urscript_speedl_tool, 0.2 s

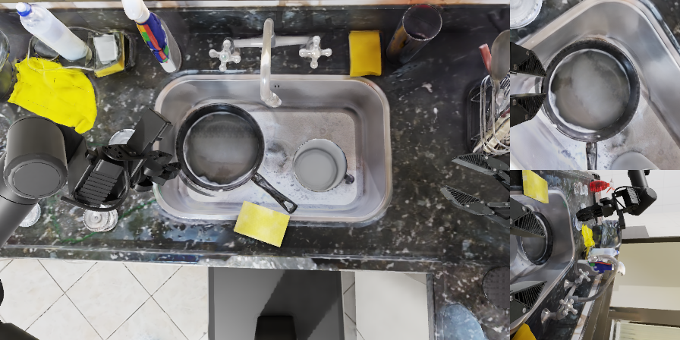R 324 653 77, -90 12 41, 41 0 91, 54. L -235 777 115, 20 95 22, 77 -2 -64, 22. Camera 1017, -6 99 13, 100 6 0

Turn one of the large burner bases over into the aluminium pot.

speedl(in_tool([0.000, 0.000, 0.000, 0.00, 0.00, 0.00]), a=5) # right
rq_move(125) # right
speedl(in_tool([-0.074, -0.125, -0.016, 0.15, -0.18, -0.52]), a=5) # left
rq_move(202) # left
